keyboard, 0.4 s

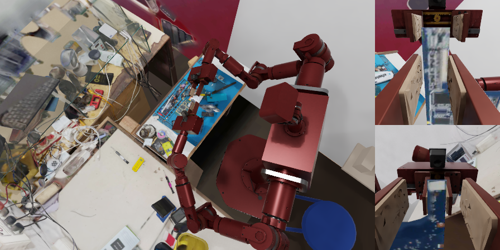R 33 1134 507, -34 0 -94, -67 71 24, 37. L 33 1155 456, 34 0 94, 67 -70 -24, 18. Camera 1438, 0 96 30, 100 0 0

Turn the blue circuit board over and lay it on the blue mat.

R> a4 r1 s8 x1 L> x18
